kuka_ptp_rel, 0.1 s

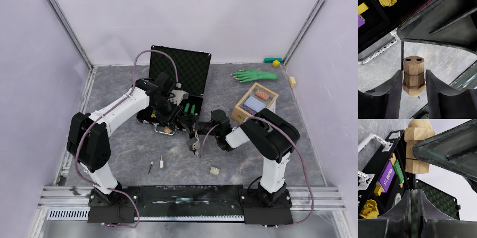R joints 36 112 36 65 -46 -87, 308 37 104, 13 98 -13, 19 10 98, 10. L joints -32 102 84 -56 18 6, 278 73 120, 5 -41 -91, -66 -70 28, 30. Camera -112 15 859, 49 3 -87, 1 -100 -3

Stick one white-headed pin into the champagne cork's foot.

R: PTP_REL {A1 -1.72, A2 0.35, A3 0.33, A4 0.06, A5 0.43, A6 -0.13}
R: GRIP(0.0)
L: PTP_REL {A1 0.07, A2 0.17, A3 -0.31, A4 -1.60, A5 -0.39, A6 -0.18}
L: GRIP(0.0)
